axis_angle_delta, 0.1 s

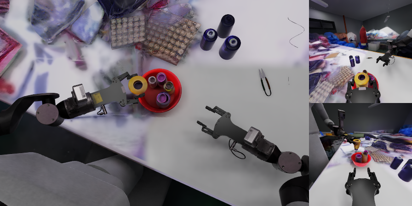R 324 -230 104, 18 97 -16, 98 -17 5, 47. L 327 4 157, 67 -72 -20, -74 -67 -6, 57. Camera 215 -142 856, 12 11 -99, 37 -93 -5

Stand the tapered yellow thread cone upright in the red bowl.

right position: 0.0 0.0 0.0; rotation: 0.66 -0.45 -0.61 0.1; gripper: 4.7
left position: -0.4 -1.4 -1.2; rotation: -0.87 -0.21 0.45 6.9; gripper: 4.0
